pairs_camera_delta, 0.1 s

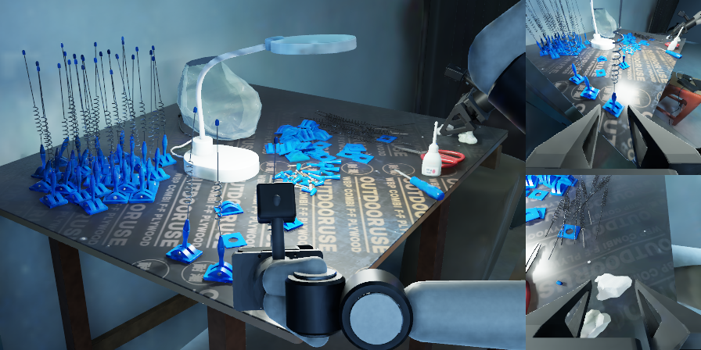R 424 -112 1426, -63 53 57, 44 -37 82, 68. L 13 113 785, -5 -5 100, 100 -3 5, 41. Camera 486, -1 -92 -40

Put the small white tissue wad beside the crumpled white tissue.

R: position x=+0 y=+0 z=+0 grip=+3 | L: position x=+0 y=+0 z=+0 grip=+1
